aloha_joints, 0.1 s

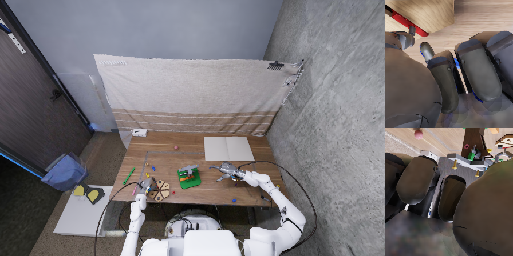R joints -22 -69 -52 -88 -24 49 -17, 494 -122 197, -6 72 -69, -79 -46 -41, 93, tips -25 -114 238, -29 -220 238, 4 -138 136, 28 -137 128, 36 -151 114. L joints 81 30 -10 -109 39 11 -17, 488 352 40, 22 -35 -91, 84 55 -1, 14, tips -51 156 218, -49 176 219, -24 140 124, -1 144 121, 16 150 113. Camera -42 73 1317, 67 -2 -74, -2 -100 1
[1.419, 0.525, -0.168, -1.906, 0.685, 0.186, -0.304, 0.14, -0.051, 0.156, 0.218, -0.049, 0.176, 0.219, -0.024, 0.140, 0.124, -0.001, 0.144, 0.121, 0.016, 0.150, 0.113, -0.390, -1.205, -0.910, -1.534, -0.411, 0.850, -0.295, 0.99, -0.025, -0.114, 0.238, -0.029, -0.220, 0.238, 0.004, -0.138, 0.136, 0.028, -0.137, 0.128, 0.036, -0.151, 0.114]

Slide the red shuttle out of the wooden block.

[1.399, 0.532, -0.163, -1.883, 0.678, 0.178, -0.310, 0.15, -0.051, 0.156, 0.218, -0.049, 0.176, 0.219, -0.024, 0.140, 0.124, -0.001, 0.144, 0.121, 0.016, 0.150, 0.113, -0.390, -1.205, -0.910, -1.534, -0.411, 0.850, -0.295, 1.00, -0.025, -0.115, 0.238, -0.028, -0.220, 0.239, 0.004, -0.138, 0.136, 0.028, -0.137, 0.128, 0.036, -0.151, 0.114]
